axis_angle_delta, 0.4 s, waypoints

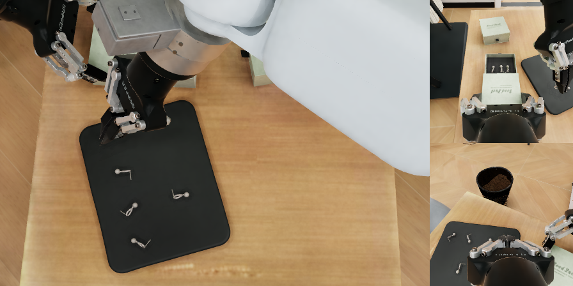R 492 170 513, -27 50 -82, 88 47 0, 5. L 614 172 491, -1 -57 -82, -100 2 0, 78. Camera 303 2 1160, 28 6 -96, 6 -100 -4

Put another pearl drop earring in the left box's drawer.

right position: 8.2 -5.4 2.0; rotation: 0.00 -0.02 -1.00 23.5; gripper: 0.0
left position: 0.0 0.0 0.0; gripper: 7.1
